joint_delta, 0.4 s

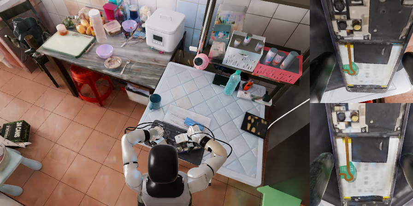R joints -65 -56 63 3 3 27 73, 265 -155 41, -9 13 -99, 98 20 -6, 74. L joints -106 32 -113 8 -12 18 -64, 290 47 46, 7 16 -99, -62 78 8, 75. Camera -160 27 1158, 55 1 -83, -1 -100 -2

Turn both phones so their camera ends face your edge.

R454535525555458325520485 L480530475535592279541485
